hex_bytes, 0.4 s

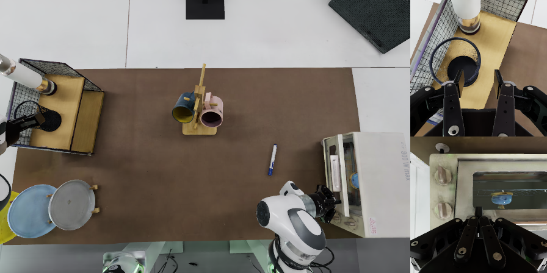R 486 718 -131, 91 41 1, -1 -1 100, 0. L -536 592 150, -15 82 55, 96 0 27, 45. Camera 882, 1 99 15, 100 -1 0

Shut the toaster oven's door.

7757FE8E48087A5808FF68008008008008008007D1
